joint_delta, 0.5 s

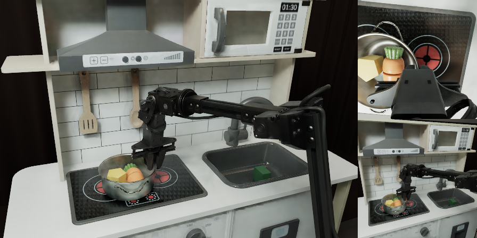R joints 21 17 -9 -3 73 19, 367 132 111, 19 1 -98, 5 -100 0, 7. Camera -196 334 456, 84 -39 -37, -41 -91 3

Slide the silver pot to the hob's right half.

R382456556530482373496
